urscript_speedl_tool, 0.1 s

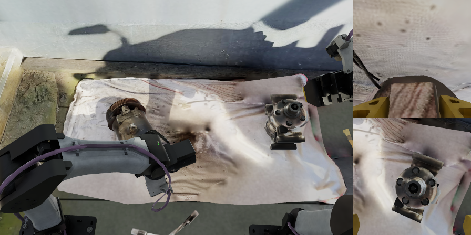R 342 530 372, -23 85 48, 94 6 35, 85. L -93 782 296, -24 86 45, -90 -2 -43, 39. Camera 822, 0 88 48, 100 0 0

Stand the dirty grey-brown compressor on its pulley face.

speedl(in_tool([-0.001, 0.005, -0.003, 0.00, 0.00, 0.00]), a=5) # right
rq_move(26) # right
speedl(in_tool([-0.005, 0.003, -0.010, -0.01, 0.04, 0.00]), a=5) # left
rq_move(255) # left
